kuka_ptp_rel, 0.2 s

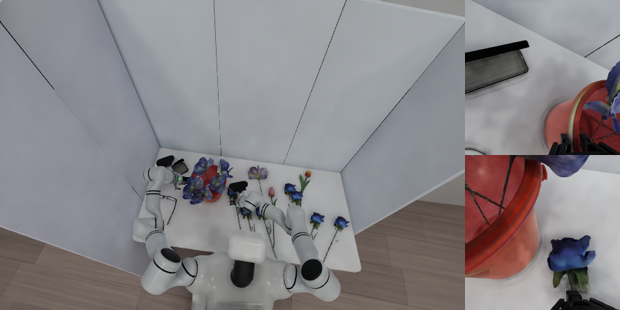R joints 66 118 -140 -46 46 46 48, 426 27 26, 36 23 -91, 30 -95 -12, 1. L joints -40 -98 67 60 134 85 -189, 473 270 157, 35 -31 -89, 16 -91 38, 21. Camera -92 32 1361, 53 2 -85, 5 -100 1

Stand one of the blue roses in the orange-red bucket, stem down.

R: PTP_REL {A1 0.22, A2 -4.38, A3 0.72, A4 -8.84, A5 -0.15, A6 5.66, A7 3.24}
R: GRIP(0.0)
L: GRIP(0.0)
